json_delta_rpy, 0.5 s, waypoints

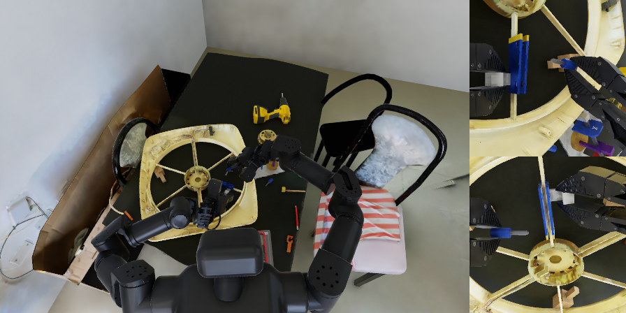R 577 -16 124, 26 53 -81, 40 70 59, 13. L 465 11 69, 66 -27 -70, -37 -93 0, 18. Camera -105 -22 1185, 57 -1 -82, -4 -100 -2

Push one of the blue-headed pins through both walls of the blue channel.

{"right": {"position": {"x": 7.9, "y": 19.7, "z": -27.4}, "rotation": {"roll": 2.3, "pitch": -1.4, "yaw": 5.1}, "grip": 0.00}, "left": {"position": {"x": 0.1, "y": -0.2, "z": 0.1}, "rotation": {"roll": 0.0, "pitch": 0.1, "yaw": -0.1}, "grip": 0.00}}
